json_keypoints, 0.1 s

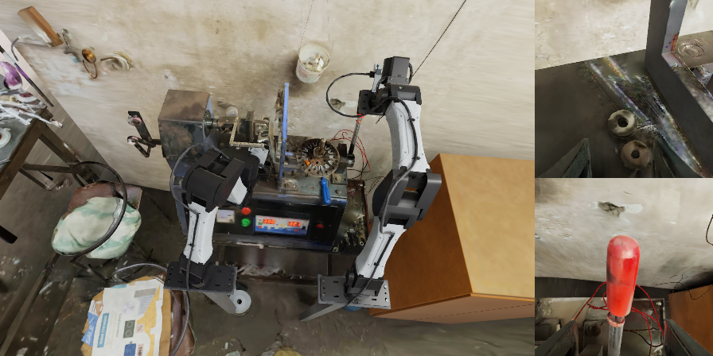R 521 -244 570, 62 0 -78, 0 -100 0, 54. L 434 80 350, 88 -25 -41, -28 -96 0, 40. Camera -150 33 1266, 48 2 -88, 8 -100 2
{"right": {"points": [446.6, -243.8, 664.3, 521.2, -206.7, 570.5, 521.3, -280.5, 570.4]}, "left": {"points": [328.5, 110.2, 399.2, 425.4, 51.2, 350.1, 442.0, 108.5, 350.2]}}

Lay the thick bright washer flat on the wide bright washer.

{"right": {"points": [446.6, -244.0, 664.4, 521.2, -205.9, 570.5, 521.4, -281.2, 570.3]}, "left": {"points": [328.8, 110.1, 397.5, 425.3, 51.1, 347.3, 441.9, 108.6, 347.4]}}
